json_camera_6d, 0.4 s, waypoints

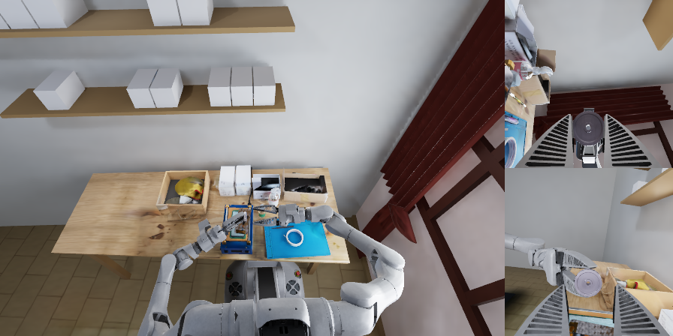R 16 237 1167, -99 4 11, 2 -85 53, 66. L -53 243 1174, 82 -52 25, -9 -54 -84, 44. Camera 1306, -1 -64 -76
{"right": {"position": [0.016, 0.237, 1.167], "rotation": [-0.114, -0.532, -0.839, 0.020, -0.846, 0.534], "gripper": 0.066}, "left": {"position": [-0.053, 0.243, 1.174], "rotation": [-0.569, -0.661, 0.489, -0.093, -0.539, -0.837], "gripper": 0.044}}

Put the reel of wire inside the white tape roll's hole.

{"right": {"position": [0.015, 0.236, 1.166], "rotation": [-0.109, -0.537, -0.837, 0.021, -0.843, 0.538], "gripper": 0.068}, "left": {"position": [-0.052, 0.240, 1.172], "rotation": [-0.570, -0.662, 0.487, -0.097, -0.535, -0.839], "gripper": 0.037}}
